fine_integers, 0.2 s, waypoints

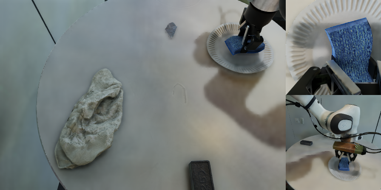R 313 -286 32, -2 1 -100, -7 100 1, 54. Camera 604 233 616, 4 -45 -89, -100 -9 0
31258,-28588,3184,1136,-31164,-117,5436

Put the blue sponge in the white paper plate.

31393,-29156,1815,1412,-31358,-1,2255
